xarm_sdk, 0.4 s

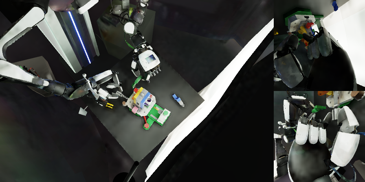R 406 -116 104, 45 14 -88, 17 -98 -7, 16, tips 37 94 68, 39 51 73, 22 74 5, 36 74 -9, 47 74 -25. L 420 21 98, 16 -84 -51, 99 16 4, 13, tips 43 -91 73, 42 -49 75, 28 -73 16, 41 -70 3, 56 -67 -11. Camera 691 -271 1244, -19 19 -96, 70 71 0
right.set_servo_cartesian([406.3, -116.1, 104.4, -175.5, -27.7, 7.6])
right.set_gripper_position(145)
right.move_thumb(37.4, 94.0, 67.6)
right.move_index(39.2, 51.4, 73.0)
right.move_middle(21.7, 74.2, 4.8)
right.move_ring(36.2, 73.7, -9.3)
right.move_little(47.1, 74.0, -25.0)
left.set_servo_cartesian([420.1, 20.8, 98.4, 175.1, 59.0, 94.8])
left.set_gripper_position(113)
left.move_thumb(43.5, -90.6, 72.6)
left.move_index(42.2, -49.1, 75.1)
left.move_middle(27.9, -72.7, 16.4)
left.move_ring(41.3, -70.2, 2.7)
left.move_little(55.8, -67.4, -11.5)

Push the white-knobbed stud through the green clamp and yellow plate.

right.set_servo_cartesian([370.1, -77.5, 73.3, -181.0, -21.6, 4.8])
right.set_gripper_position(0)
right.move_thumb(37.4, 94.2, 67.7)
right.move_index(39.2, 51.3, 73.1)
left.set_servo_cartesian([439.2, -8.7, 70.0, 180.6, 59.9, 99.5])
left.set_gripper_position(0)
left.move_thumb(43.5, -91.2, 72.8)
left.move_index(42.2, -48.7, 75.2)
